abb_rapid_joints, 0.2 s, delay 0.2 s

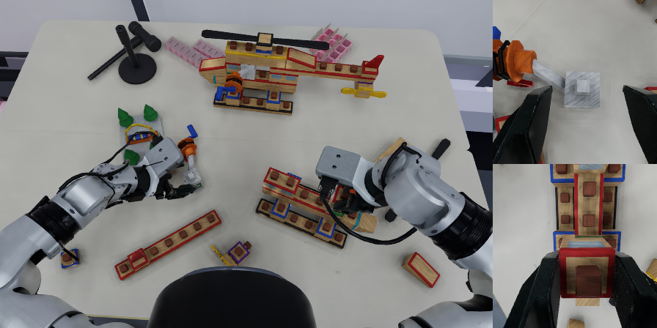R joints -79 -80 53 -24 44 74 60, 252 -164 145, 9 29 -95, 92 -40 -4, 31. L joints -61 73 -65 -3 -63 26 -27, 322 120 70, 37 -61 -70, -84 -54 2, 55. Camera 63 -5 700, 42 1 -91, 1 -100 0
T_ROB_R: MoveAbsJ [-78.9,-80.0,53.0,-23.6,43.8,74.3,60.3], vmax, fine, tool0;
T_ROB_R: g_MoveTo 31.2;
T_ROB_L: MoveAbsJ [-60.7,72.9,-65.2,-2.7,-63.3,25.7,-26.5], vmax, fine, tool0;
T_ROB_L: g_MoveTo 55.0;

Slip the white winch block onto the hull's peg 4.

T_ROB_R: MoveAbsJ [-75.9,-79.6,53.3,-24.2,43.2,74.0,56.6], vmax, fine, tool0;
T_ROB_R: g_MoveTo 0.0;
T_ROB_L: MoveAbsJ [-60.5,73.3,-65.2,-3.0,-62.4,25.7,-25.8], vmax, fine, tool0;
T_ROB_L: g_MoveTo 55.8;
